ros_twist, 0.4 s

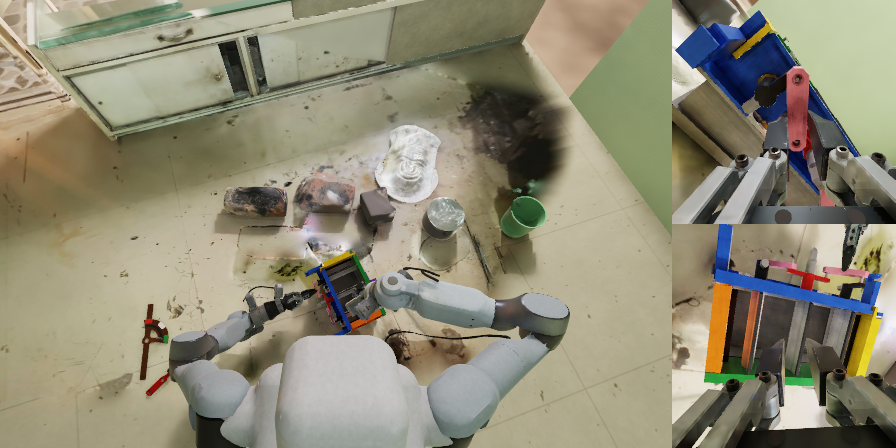R 324 -72 269, 16 26 -95, 74 61 29, 19. L 382 74 130, 42 -91 0, -53 -24 81, 16. Camera 46 15 1509, 41 -2 -91, 0 -100 2

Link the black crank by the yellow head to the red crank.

right_twist: {linear: {x: 0.000, y: 0.000, z: 0.000}, angular: {x: 0.00, y: 0.00, z: 0.00}}
right_gripper: {position: 0.020}
left_twist: {linear: {x: 0.009, y: -0.022, z: 0.002}, angular: {x: 0.00, y: 0.00, z: 0.00}}
left_gripper: {position: 0.001}
